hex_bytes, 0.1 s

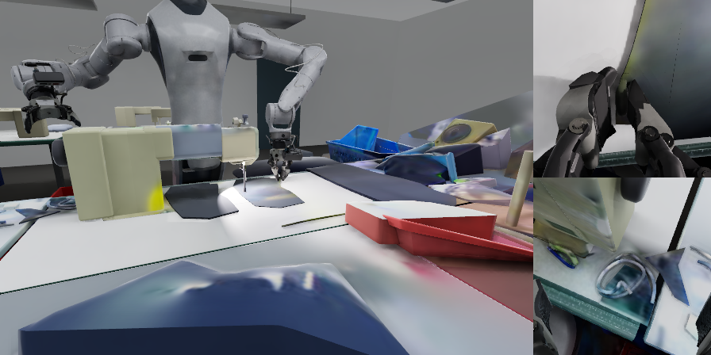R -615 78 819, 57 59 -57, -71 2 -70, 121. L 50 294 1038, 0 99 -17, -96 -4 -26, 8. Camera 308, 0 27 96, 100 0 0

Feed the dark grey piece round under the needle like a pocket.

80080080080080080000087C8028137D27EF813FFF
